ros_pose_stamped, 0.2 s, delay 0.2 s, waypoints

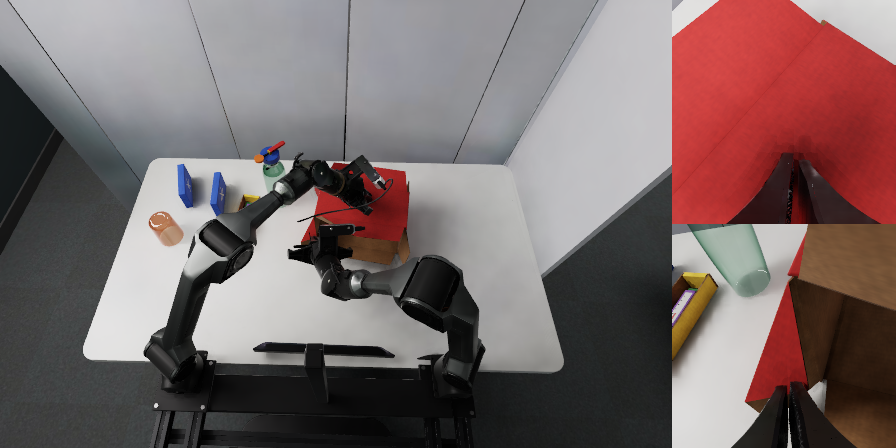R 315 24 102, 78 30 -55, 18 -95 -27, 0. L 419 -116 156, 23 -61 -76, -85 -51 15, 0. Camera -158 -40 978, 51 1 -86, 2 -100 0
right_pose: {position: {x: 0.3154, y: 0.0243, z: 0.1017}, orientation: {x: -0.881, y: -0.021, z: -0.444, w: 0.161}}
right_gripper: {position: 0.0000}
left_pose: {position: {x: 0.4185, y: -0.1156, z: 0.1563}, orientation: {x: 0.828, y: -0.439, z: 0.263, w: 0.230}}
left_gripper: {position: 0.0000}

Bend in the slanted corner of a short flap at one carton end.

right_pose: {position: {x: 0.3038, y: 0.0291, z: 0.1013}, orientation: {x: -0.883, y: -0.030, z: -0.439, w: 0.164}}
left_pose: {position: {x: 0.4162, y: -0.1117, z: 0.1414}, orientation: {x: 0.832, y: -0.440, z: 0.251, w: 0.226}}
